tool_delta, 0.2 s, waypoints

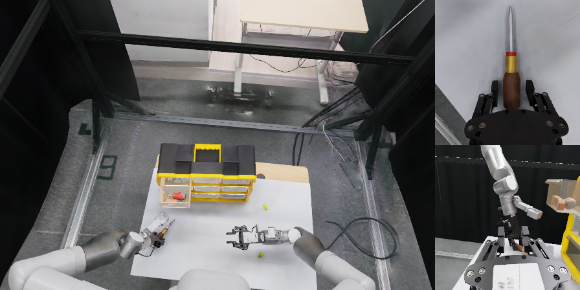R 77 1130 220, -96 -26 -7, -4 -10 99, 24. L -235 1321 258, 22 93 31, 80 1 -60, 39. Camera 1346, 2 87 49, 100 -2 0

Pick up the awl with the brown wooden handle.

R500500500500500500501 L497500503500500499461
